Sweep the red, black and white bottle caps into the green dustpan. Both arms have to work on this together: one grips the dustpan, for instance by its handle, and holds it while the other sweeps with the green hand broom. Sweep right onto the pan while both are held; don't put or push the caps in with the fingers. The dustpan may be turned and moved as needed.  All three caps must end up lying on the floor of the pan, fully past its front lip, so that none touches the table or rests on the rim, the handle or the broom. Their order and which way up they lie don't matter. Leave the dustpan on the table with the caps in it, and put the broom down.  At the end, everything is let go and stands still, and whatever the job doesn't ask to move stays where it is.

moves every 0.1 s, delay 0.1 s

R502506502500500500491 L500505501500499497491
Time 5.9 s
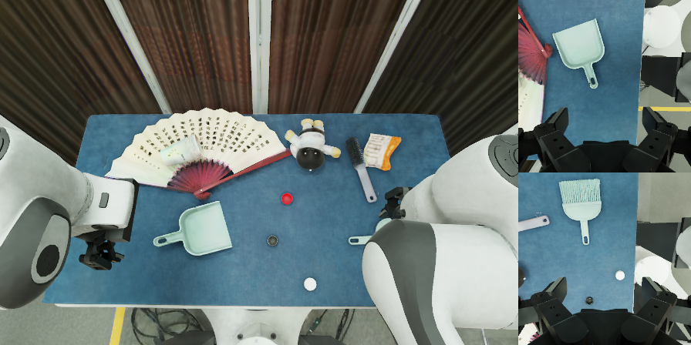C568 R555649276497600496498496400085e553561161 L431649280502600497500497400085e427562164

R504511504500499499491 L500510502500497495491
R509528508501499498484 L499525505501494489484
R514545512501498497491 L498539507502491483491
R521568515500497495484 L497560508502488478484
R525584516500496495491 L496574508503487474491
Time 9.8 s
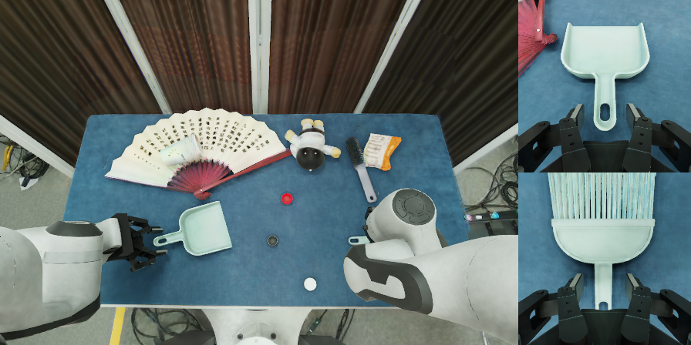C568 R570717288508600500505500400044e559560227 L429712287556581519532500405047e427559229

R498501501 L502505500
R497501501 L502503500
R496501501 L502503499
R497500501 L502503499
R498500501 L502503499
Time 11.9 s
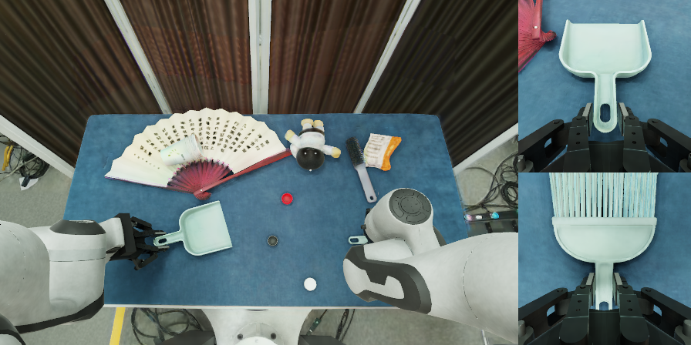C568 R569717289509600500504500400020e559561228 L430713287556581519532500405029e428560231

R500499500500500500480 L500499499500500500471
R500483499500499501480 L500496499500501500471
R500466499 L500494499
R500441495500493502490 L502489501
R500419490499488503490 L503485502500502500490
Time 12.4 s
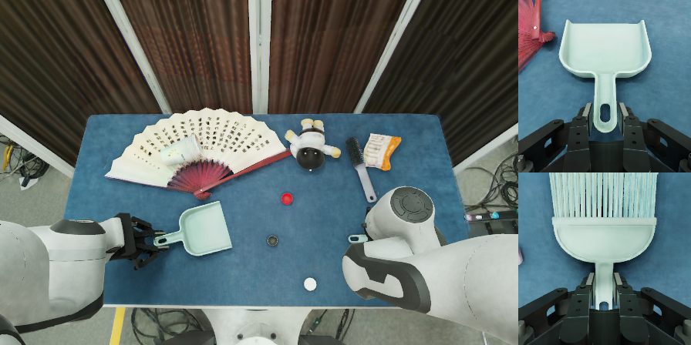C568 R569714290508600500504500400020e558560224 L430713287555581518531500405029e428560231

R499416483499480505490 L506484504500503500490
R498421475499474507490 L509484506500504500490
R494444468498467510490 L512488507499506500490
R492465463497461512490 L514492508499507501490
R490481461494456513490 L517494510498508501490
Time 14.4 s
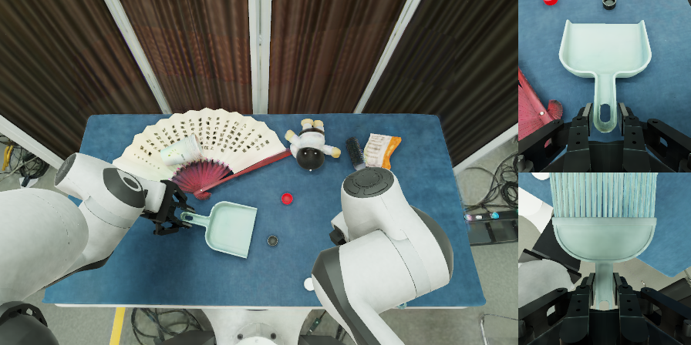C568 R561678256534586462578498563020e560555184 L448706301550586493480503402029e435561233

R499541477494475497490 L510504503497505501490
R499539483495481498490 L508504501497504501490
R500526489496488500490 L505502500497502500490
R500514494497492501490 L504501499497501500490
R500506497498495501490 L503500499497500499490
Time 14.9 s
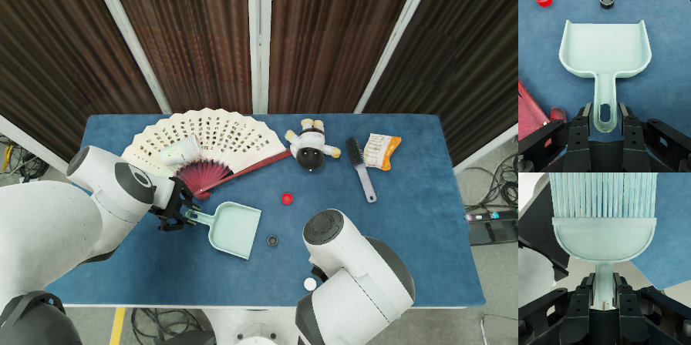C568 R560691249547582467559499580020e558554189 L451707303548587490475502403029e438562235

R499502498499496501490 L503499499
R499500498499497501490 L503499499
R499500498499497501490 L502499499
R500500497499497501490
R500500497
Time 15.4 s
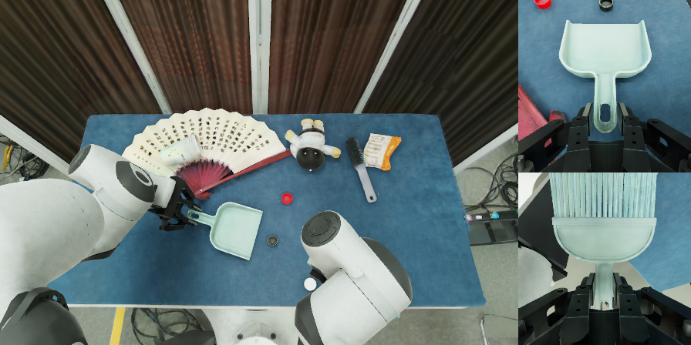C568 R560691249547582467558499582020e557554190 L452707303549587488475501403029e438563236

R500500497
hold
hold
hold
hold
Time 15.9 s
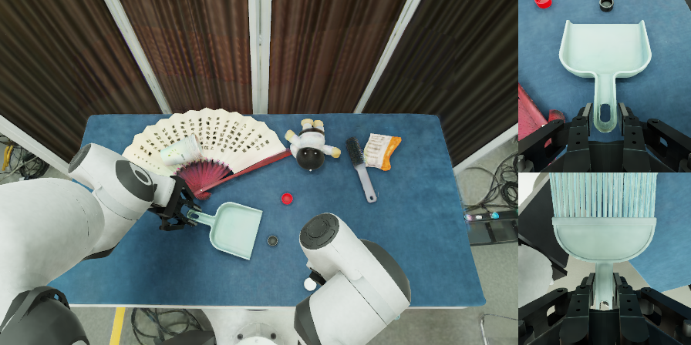C568 R560692248548582468556500583020e557554190 L451707303549586487475500403029e438563236

hold
hold
hold
hold
hold
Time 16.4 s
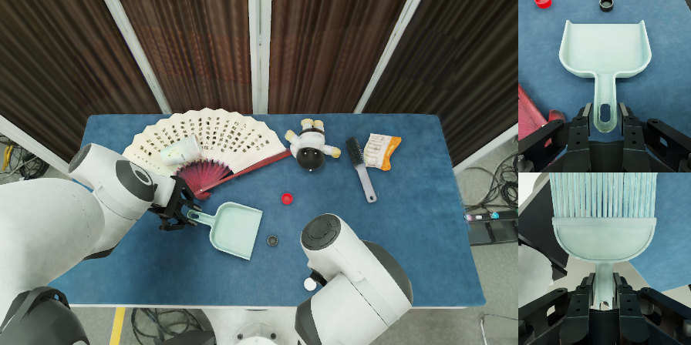C568 R560691248547582468556500583020e557554189 L451707303549586487475500403029e438563236

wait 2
R499508501499500499490
R499516501
R498517502498500498490
R498516502497501497490
R492512508498501496490
R485508515499502497490
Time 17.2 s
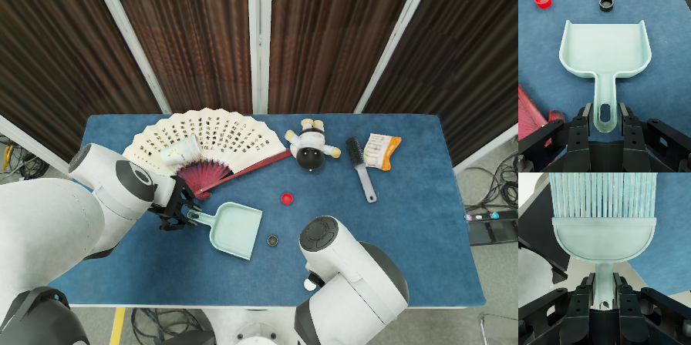C568 R560695248547582467555502583020e556554193 L451707303549586487475500403029e438563236

R470507527500502497490
R457508534500502497490
R454507534500502497490
R456506530499503496490
R474499517497503495490
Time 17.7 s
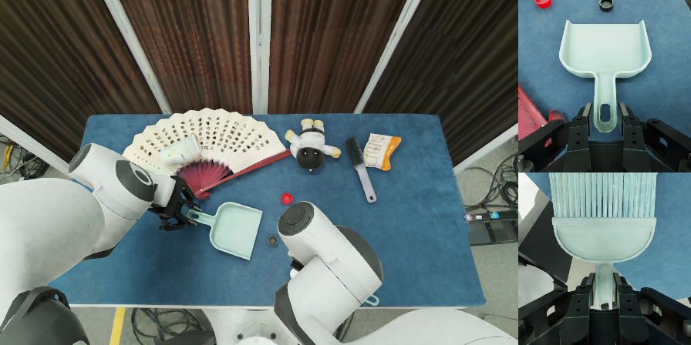C568 R549696256547582469554501584020e551554202 L451707303549586487475500403029e438563236

R490492506496503493490
R506488495499504497490
R514487488503504502490
R517494485506503507490
R519501484508503510490
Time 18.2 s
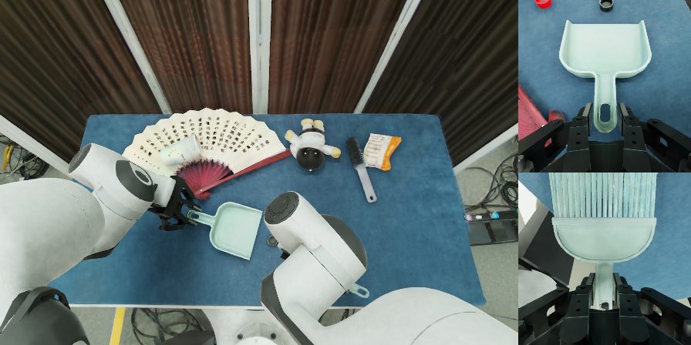C568 R547695259547582468555501583020e549554205 L451707303549586487475500403029e438563236

R515512487507501510490 L500501500
R511520490505501507490 L500503500
R507520494504500504490 L500504500
R505518498 L500505500
R496513506 L500506500
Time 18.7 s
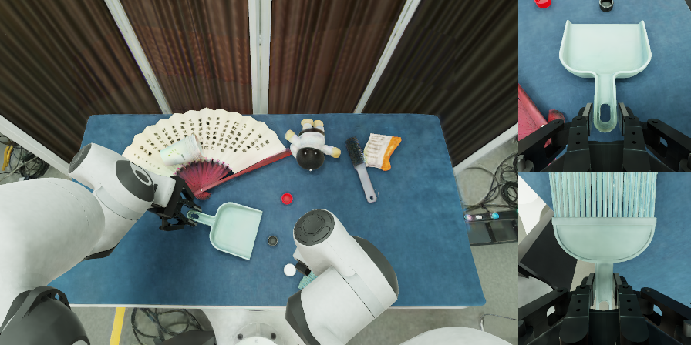C568 R550699254538588473557501582020e554554197 L451708303549587487475500403029e438563236

R487511514 L500507501
R472511524 L500508502
R458513533 L501508502
R438516544 L501508503
R424519551499502498490 L502509504
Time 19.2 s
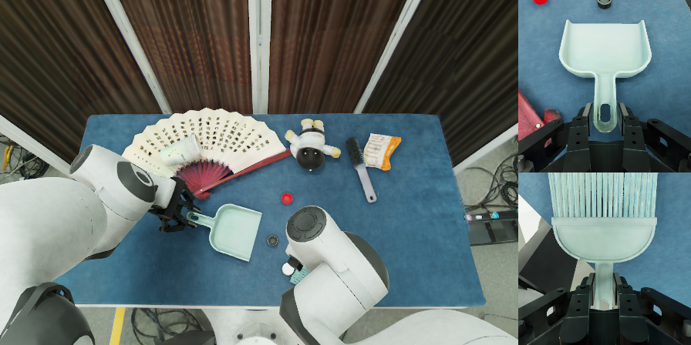C568 R542701261536590476555500584020e549555206 L451709302548587486476498403029e439563237

R410520560498503497490 L501510504
R402520566497503496490 L501511504
R430510548496504495490 L501510504
R460502527496504495490 L501510505
R485498511496504495490 L502508505
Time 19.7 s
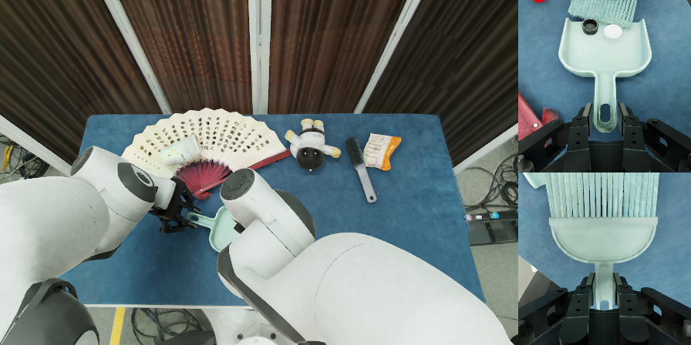C568 R515703279536591477554500584020e539560222 L451710302548587487476498403029e439564238

R496495503498504496490 L503507504
R498488503498503497490 L504506503
R500482503498502497490 L504506503
R509471513498498497490 L504504503
R517463522499493497490 L502502503
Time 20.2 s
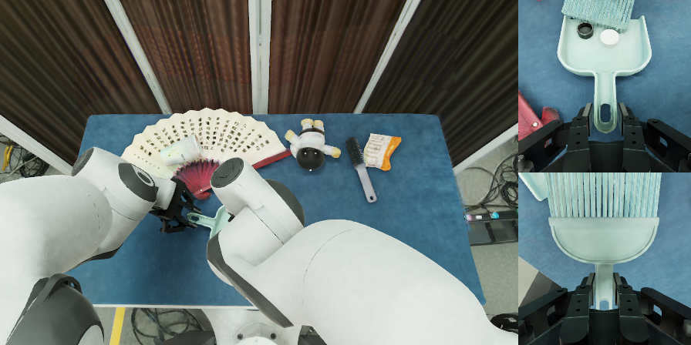C568 R514700282538589475554500584020e538561225 L451711302549586487476499403029e440565239

R532464536498487497490 L500494504501497501490
R545469546498482496490 L498486504501492502490
R556481555498479495490 L498479505501483503490
R562490559497476494490 L500473505501476503490
R562500561497475493490 L504474502501469503490
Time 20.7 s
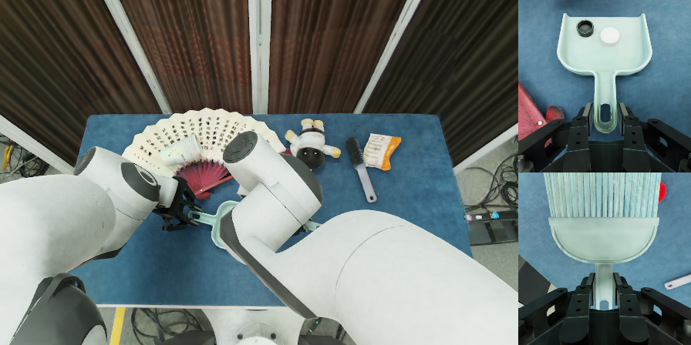C568 R526689296542589483537500593020e542559222 L451711304547587490482499402029e440564238

R558509563498475494490 L507477498501466503490
R551520561499477495490 L509486495500465503490
R546527557499478495490 L510494493499466503490
R535527546499483495490 L508497493499472502490
R526525536499487496490 L506499494499478502490
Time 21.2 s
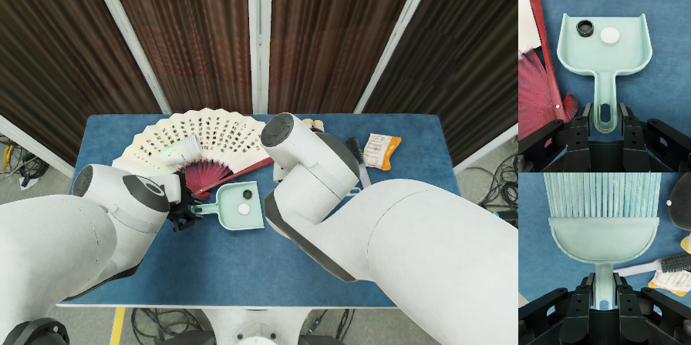C568 R547691316549587497508499600020e544562229 L454708307544590509520501402029e439561232

R514518525499492497490 L502496495499486501490
R507511517499495497490 L500494496499491501490
R503506512500497497490 L498493497499494500490
R502503510500498497490 L498493497500495500490
R502503509 L499493497500496500490
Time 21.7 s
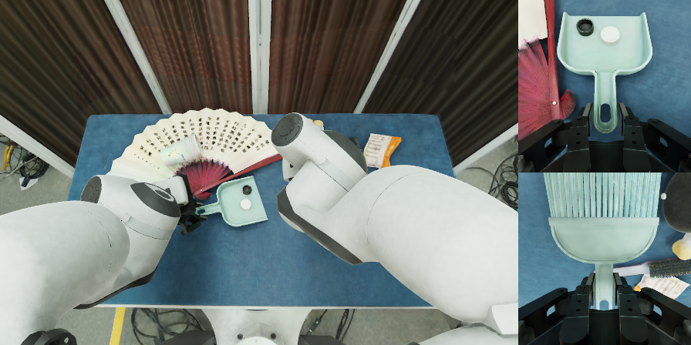C568 R551696321551586500500500600020e544564234 L455709306541590514532500405029e440561231

R502504508 L499493497500496500490
R502504507 L500493496500497500490
R502504504 L500493496
R501502502 L500495497
L500497498
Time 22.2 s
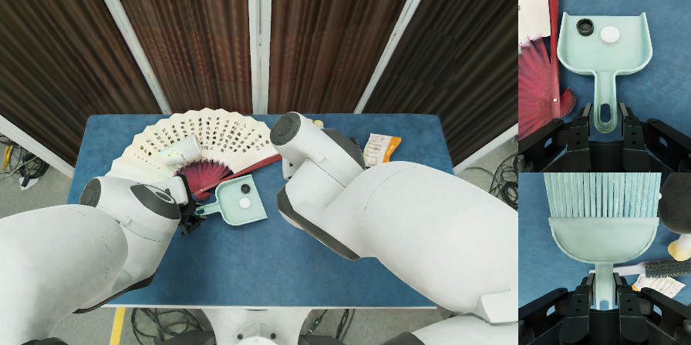C568 R552697323552585500498501600020e544565236 L455708306540590515535500406029e440560230

hold
R500498499
R501498498
R501498498
R501498498
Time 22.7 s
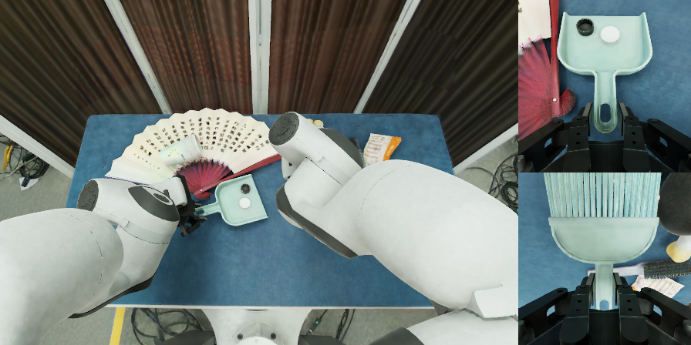C568 R552697324552585501498501600020e543566237 L455707305540590516536500407029e439560229

R501498498
R501498498
R500498498
R500498498
R500498499
R499498499
R499498499
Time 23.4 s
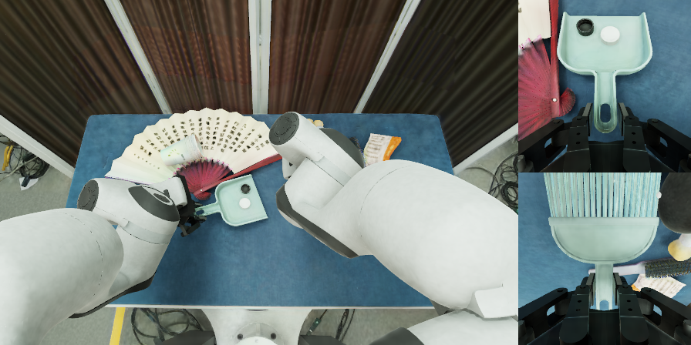C568 R552697323553585500499501600020e543566237 L455707305540590515535500406029e439560229

hold
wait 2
R500501498 L500499502
R500501498 L501499502
R500501498 L501499502
hold
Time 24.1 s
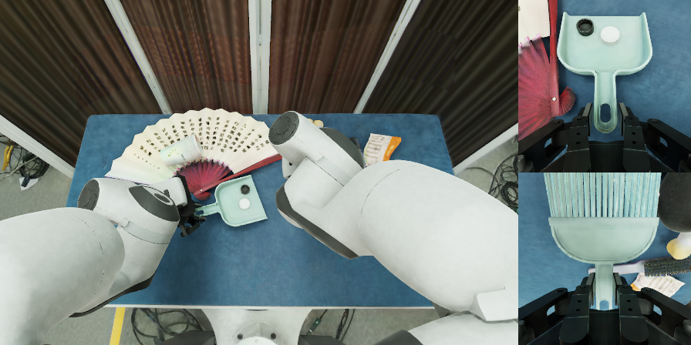C568 R552696323553585500499500600020e543566236 L454707305540590515535500406029e439560229

hold
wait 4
R499507499 L499501498
R499515498501500501490 L497502497498500500490
R499517498 L496504496
R498519499 L495505496
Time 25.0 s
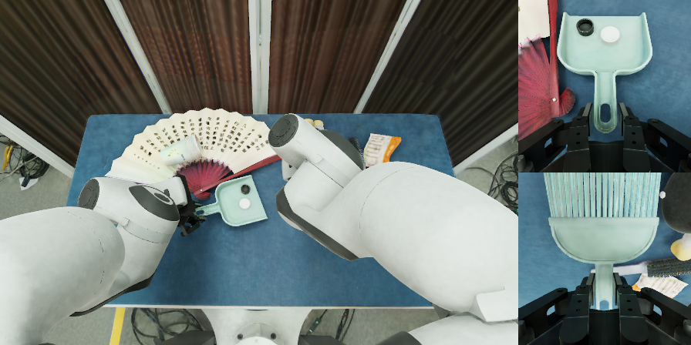C568 R552698322553585500499501600020e543566236 L454708305540590514535499406029e439560229

R490516502 L496506497
R482513504 L497507498
R457512506 L498507499
R436512506 L499507499
R408515507 L499509499
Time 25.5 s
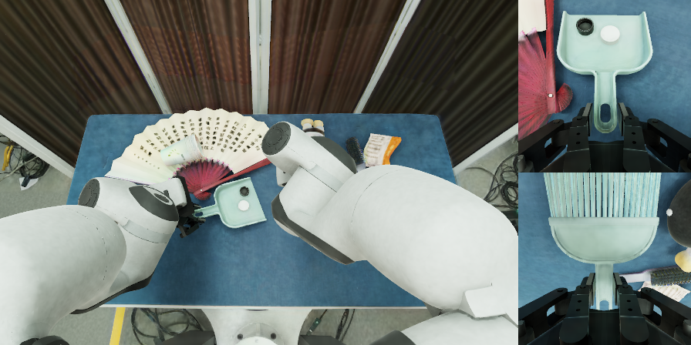C568 R546700320553585501499499600020e541566237 L454709304540591513535498406029e440561230

R390517506 L499510500
R418512506498502501490 L499509500
R452507508498503501490 L500508500
R483506508497503501490 L501506500
R502504509497503501490 L501505500
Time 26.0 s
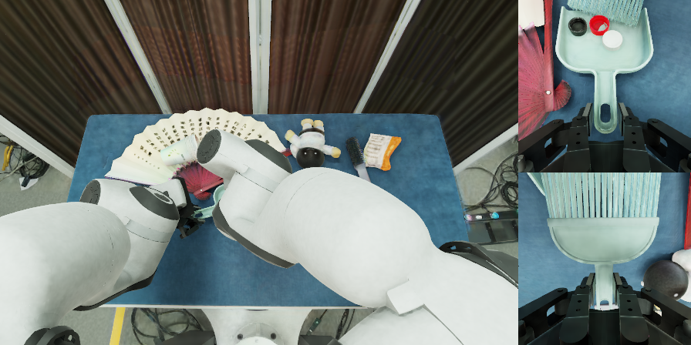C568 R517700320553585504496498600020e533570239 L453711304540591513536498407029e441561232

R506498507497503502490 L501504500
R506493505497503503490 L501503500
R516486501497504507490 L501502500
R526481498497506511490
R542492493498507517490 L499501500
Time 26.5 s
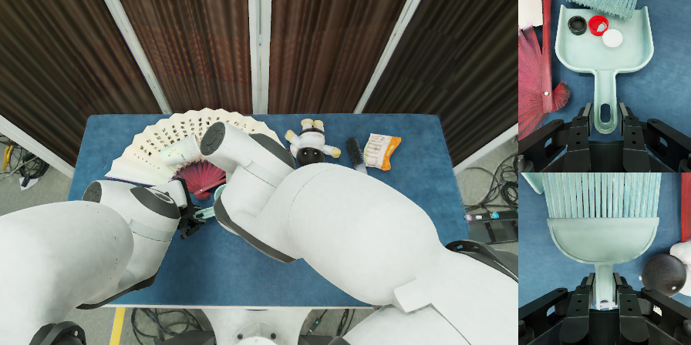C568 R520698321551586501501498600020e535569239 L454712304540591513535498406029e442562233

R553507490499508522490 L498500500
R558532487500508524490 L497500500
R558552485501508524490 L496501500
R545553487501506520490 L497501500
R533547490501505516490 L497501499
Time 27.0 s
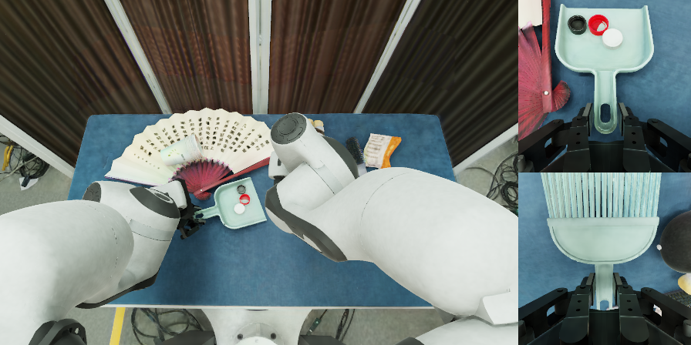C568 R539704318531595496514499599020e545565236 L453712304540590514535498406029e442562233

R515530498501502511490
R503517504502500507490
R498509507501499505490
R497506507501499504490
R497506507501499503490
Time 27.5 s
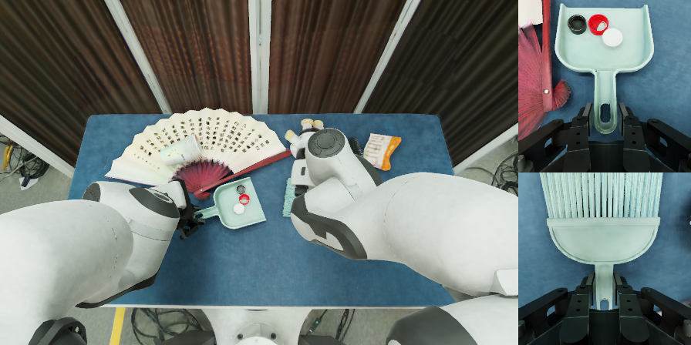C568 R546712314522597496518500598020e549566239 L453712304540590514535499406029e442562233

R498506507501498503490
R499505506500499503490
R500505504
R502503504
R502501504
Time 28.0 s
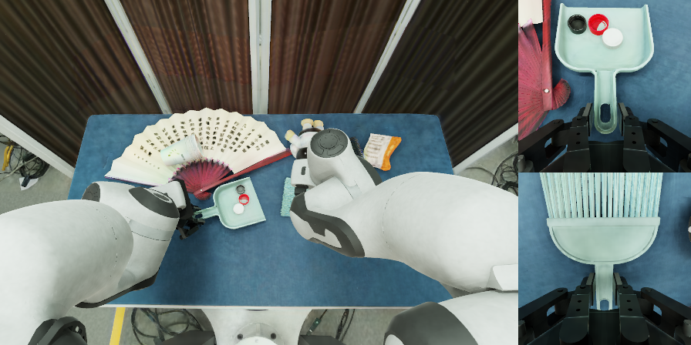C568 R545713315519598496517501599020e549567240 L453712304540591514535499406029e442562233

R502500503
R501500502
hold
hold
hold
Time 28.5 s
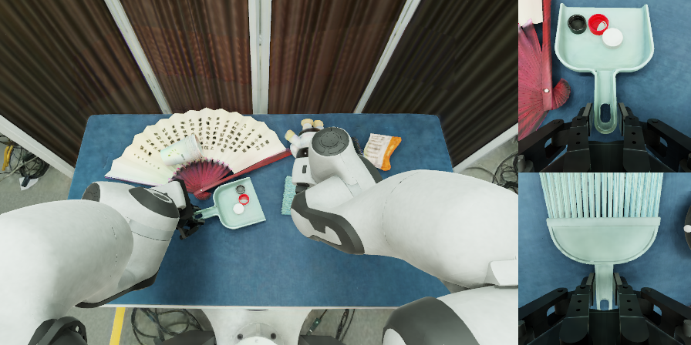C568 R545714316519598496517500599020e549568240 L453712304540591514535499406029e442562233

hold
R500502499
R500505499
R500507499500500499514 L500499500501500499514
R500508499500500499513 L500499500501500499513
R500506499500500499533 L500499500500500499524
R500503500501500499526 L500498500500500500518
R500495501501500500523 L501492500500500500514
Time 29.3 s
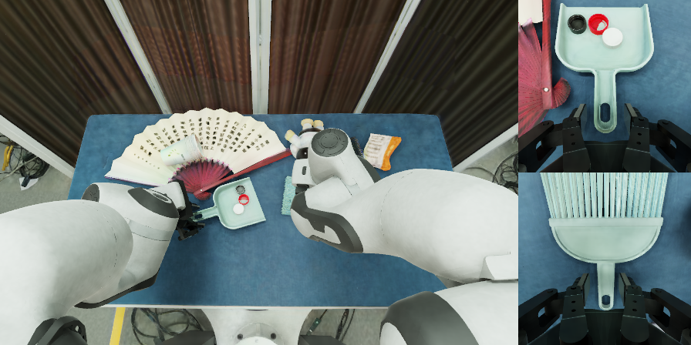C568 R545715316519598495517501599039e549568241 L452712304540590514535499406048e441562233

R500487502502500500514 L501486500500500500505
R503471501502500499518 L498469499500500500517
R506455499501500499513 L496454497500500499513
R513441495500500499524 L491440494500499499527
R518432491500500499515 L488431490501499498521
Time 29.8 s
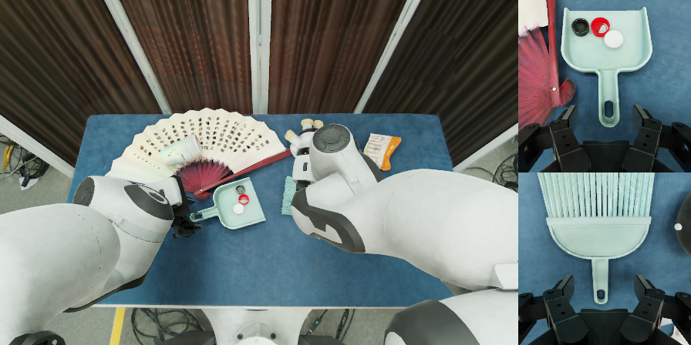C568 R546710318519598497517500599070e549566238 L450707305539591513533498406068e437560228

R521435488499500500514 L487435487501498498512
R521443484499500500507 L486441484501498497500
R516460482 L491457484501498497500
R510474482 L494470486500498497500
R504486483 L499483489
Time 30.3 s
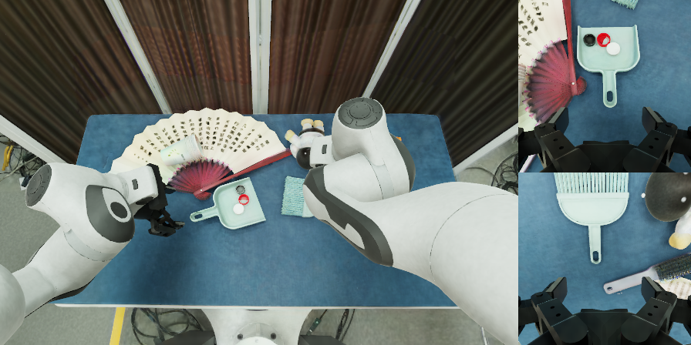C568 R553691319518598498517499598085e552560226 L444688303540590514534500406084e423554209

R501493485 L502492492
R499496487 L502496494
R499496488 L502498496
R499496489 L502497497
R500495490 L502497497
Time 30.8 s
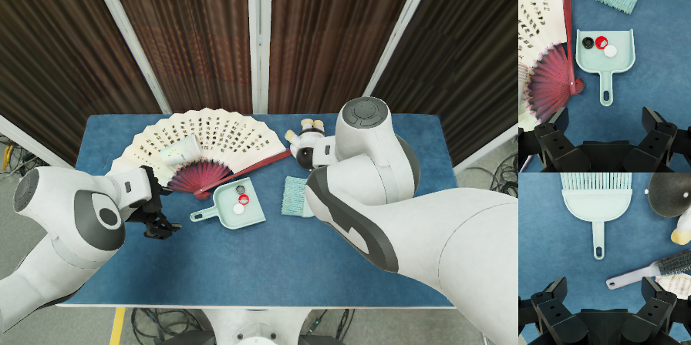C568 R554689317519598497517500599085e552559223 L444685301541590515534499406084e420554204

R500496493 L502497498
R501497496 L502497498
R501498498 L502498499
L501499499
hold
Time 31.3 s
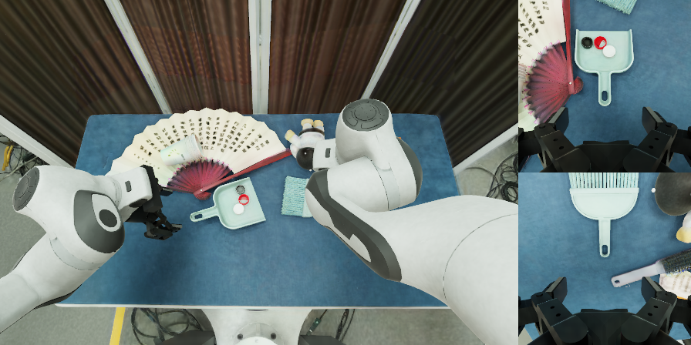C568 R554688315519598497517500599085e552558221 L444685301541590514535498406084e420554203

R500502501
R499502502
R499502502
R499502502
R500502502
R500501502
R500501502
R500501502
R500501502
R500501502
R500501502
R500500502
R500500502
R500500502
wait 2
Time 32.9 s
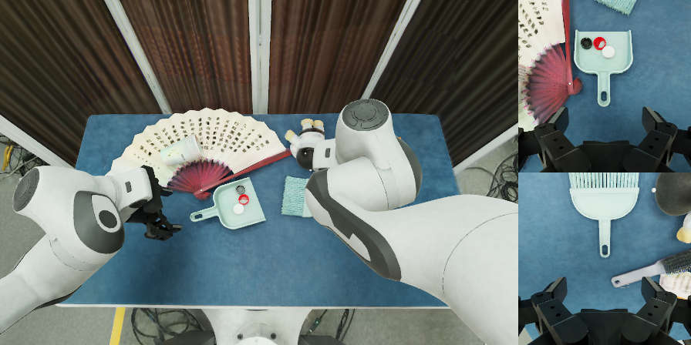C568 R554688315519598496517500599085e552558221 L444685301541590514535498406084e420554203

hold
hold
hold
hold
hold
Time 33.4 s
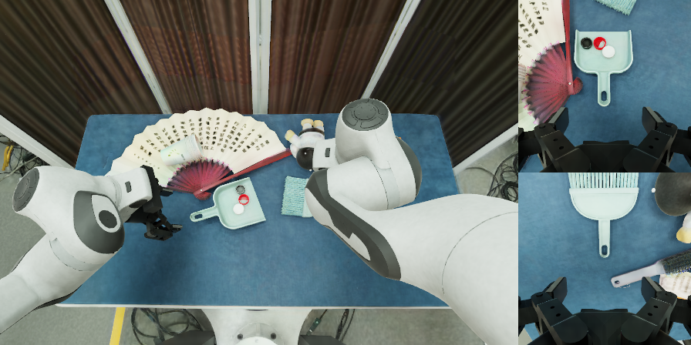C568 R554688315519598496517500599085e552558221 L444685301541590514535498406084e420554203

hold
hold
hold
hold
hold
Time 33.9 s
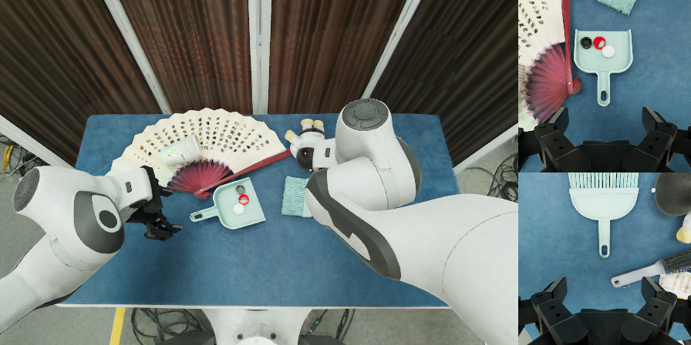C568 R554688315519598496517500599085e552558221 L444685301541590514535498406084e420554203

hold
hold
hold
hold
hold
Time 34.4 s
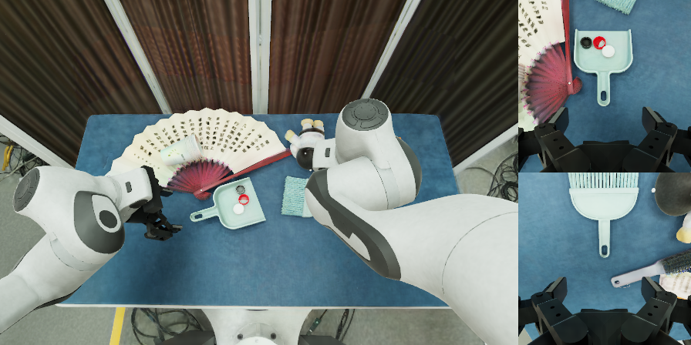C568 R554688315519598496517500599085e552558221 L444685301541590514535498406084e420554203

done
